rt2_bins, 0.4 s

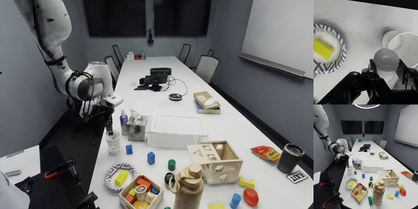R 422 143 187, 1 2 -100, 48 88 2, 36. Camera 153 -473 664, 62 64 -46, 71 -70 0

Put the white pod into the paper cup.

0 136 148 128 128 128 128 254
